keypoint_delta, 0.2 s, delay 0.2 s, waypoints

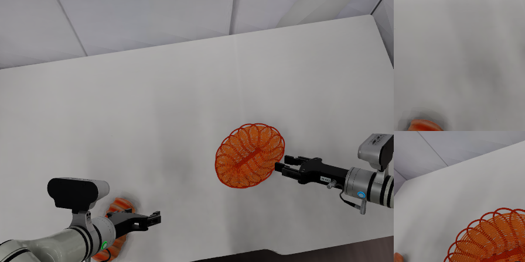R 195 813 211, -77 51 38, 63 58 51, 37. L -116 811 101, 36 87 33, 93 -33 -14, 60. Camera 916, 0 94 33, 100 0 0

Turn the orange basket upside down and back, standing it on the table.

R519499499524517539526522497 L567516565538457508549501484
